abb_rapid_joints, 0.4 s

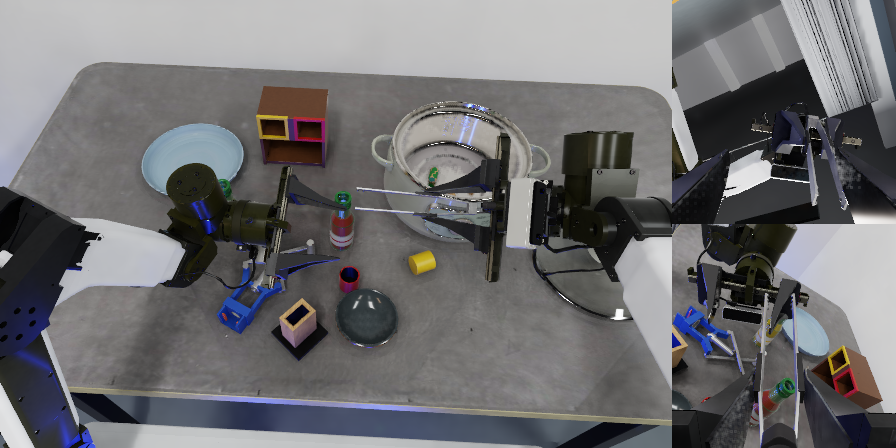R joints 2 69 59 -34 -62 -75, 286 -135 268, 27 90 -33, 84 -5 54, 29. L joints -26 106 47 66 70 -162, 282 -18 205, -12 -99 4, 91 -9 40, 62. Camera -78 -30 726, 58 2 -81, 5 -100 1
T_ROB_R: MoveAbsJ [2.2,68.7,59.5,-33.5,-61.9,-75.2], vmax, fine, tool0;
T_ROB_R: g_MoveTo 28.6;
T_ROB_L: MoveAbsJ [-26.3,105.8,46.9,66.2,70.2,-161.6], vmax, fine, tool0;
T_ROB_L: g_MoveTo 62.1;

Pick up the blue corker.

T_ROB_R: MoveAbsJ [4.5,74.9,76.7,-49.2,-53.9,-87.2], vmax, fine, tool0;
T_ROB_R: g_MoveTo 26.1;
T_ROB_L: MoveAbsJ [-24.1,94.8,38.6,47.4,62.2,-140.4], vmax, fine, tool0;
T_ROB_L: g_MoveTo 63.3;
